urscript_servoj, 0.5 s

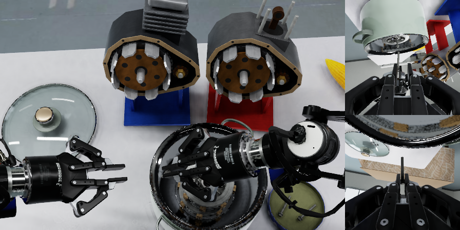R joints 104 -15 -35 87 89 10 -22, 340 77 213, 2 78 -62, -98 -11 -16, 10. L joints -89 62 38 -97 -69 -29 31, 332 171 217, 27 -82 -51, 96 22 16, 21. Camera 96 67 902, 46 1 -89, 3 -100 0
servoj([1.8209, -0.2685, -0.6049, 1.5241, 1.5564, 0.1682, -0.3766]) # right
rq_move(226) # right
servoj([-1.5617, 1.0827, 0.6691, -1.6921, -1.2010, -0.5047, 0.5353]) # left
rq_move(194) # left

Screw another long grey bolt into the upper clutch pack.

servoj([1.8359, -0.3706, -0.6730, 1.5272, 1.5478, 0.0658, -0.4767]) # right
rq_move(255) # right
servoj([-1.7164, 0.9781, 0.6514, -1.8603, -1.3316, -0.0911, 0.3639]) # left
rq_move(191) # left
